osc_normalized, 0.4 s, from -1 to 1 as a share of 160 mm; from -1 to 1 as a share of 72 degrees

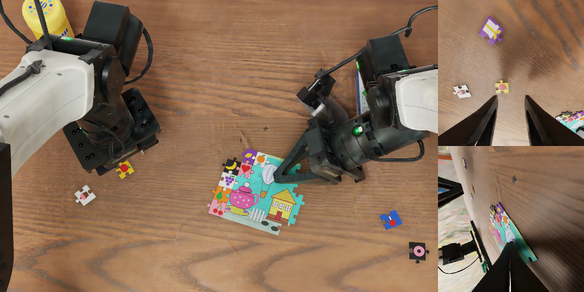R 329 -21 12, -20 80 -57, 11 -56 -82, 0. L 339 183 40, 5 -3 -100, 55 -83 5, 35. Camera 5 1 850, 39 7 -92, 6 -100 -5

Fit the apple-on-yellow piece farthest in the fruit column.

[0.000, 0.000, 0.000, 0.000, 0.000, 0.000, 1.00, -0.004, 0.002, 0.001, -0.001, 0.000, 0.001, 0.23]
